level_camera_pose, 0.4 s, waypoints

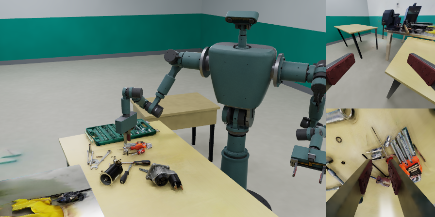R -198 792 1662, 0 100 0, 47 0 88, 23. L 554 682 1106, -48 26 -84, -87 0 50, 86. Base. Camera 862, 0 34 94, 100 0 0
R450698665500600500547500588023 L638671527452526416413500550086 B500500500

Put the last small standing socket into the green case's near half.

R451703654500600500557500582023 L639670527452526416413500550086 B500500503
